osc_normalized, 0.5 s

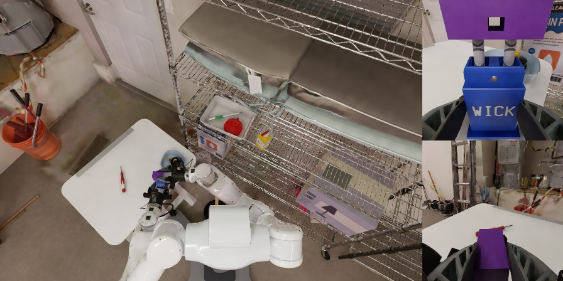R 347 325 130, 7 97 -22, 100 -7 -2, 31. L 347 329 12, 93 -7 -35, -8 -100 -2, 54. Camera -100 42 1297, 49 1 -87, 1 -100 -1

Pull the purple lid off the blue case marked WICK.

[-0.021, -0.102, 0.140, 0.000, 0.000, 0.000, 1.00, 0.000, 0.000, 0.000, 0.000, 0.000, 0.000, -0.67]
